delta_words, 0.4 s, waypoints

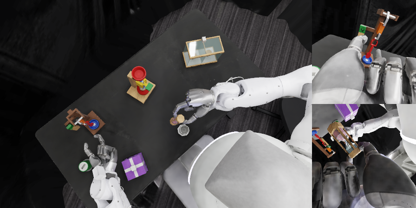R 103 769 88, -60 44 -66, 79 21 -58, 32, tips -46 -76 199, -45 -117 199, -22 -77 98, -3 -78 93, 16 -85 82. L -292 847 -3, -60 -29 75, 59 47 65, 42, tips -51 67 199, -51 117 198, -28 75 100, -8 77 94, 9 86 86. Camera 996, 0 98 19, 100 0 0

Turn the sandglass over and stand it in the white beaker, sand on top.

R left 31 up 60 away 21 tipnear 2 cw 1 tipleft 12 close 14t500500500r500500500 L right 96 up 45 near 2 tipaway 3 cw 8 tipleft 6 open 6t500499500i499502500r500500500
